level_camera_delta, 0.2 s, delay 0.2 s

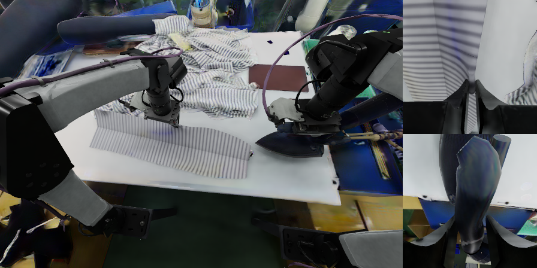R 287 431 202, -1 100 -3, -1 3 100, 38. L -129 495 265, -17 98 3, 21 1 98, 9. Camera 566, -6 91 41, 100 7 0

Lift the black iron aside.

R501496502503501499462 L500502501500500500491
